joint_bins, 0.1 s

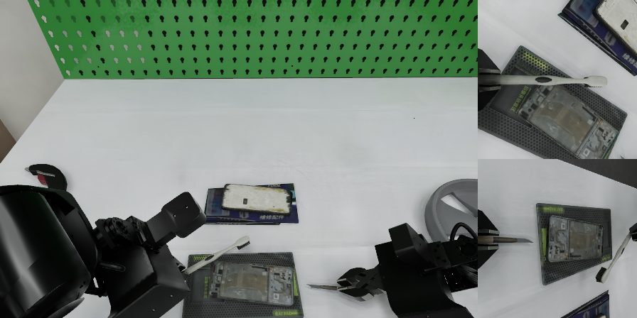R joints -16 -58 55 -92 -21 -2 44, 345 -184 24, 8 75 -65, 99 -11 0, 9. L joints -12 43 -37 -128 21 80 -21, 357 128 63, 23 -32 -92, -86 -52 -4, 10. Camera 131 26 580, 70 -2 -71, -2 -100 1

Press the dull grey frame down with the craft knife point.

128 128 128 127 128 129 128 0 141 116 141 122 127 137 139 7
